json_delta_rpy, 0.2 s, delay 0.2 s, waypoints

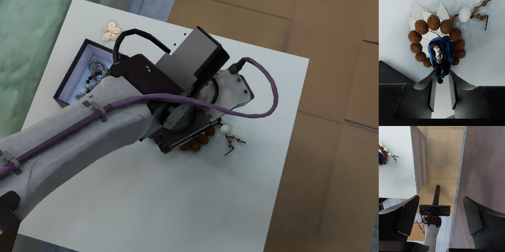R 272 -272 305, 47 1 -88, 2 -100 0, 87. L 308 72 35, 16 -19 -97, -74 -68 1, 23. Camera 144 -1 755, 25 7 -97, 27 -96 0

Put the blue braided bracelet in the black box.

{"right": {"position": {"x": -0.2, "y": 0.1, "z": 0.1}}, "left": {"position": {"x": 0.8, "y": 6.2, "z": 50.7}, "rotation": {"roll": -1.1, "pitch": -0.7, "yaw": 10.7}, "grip": 0.22}}
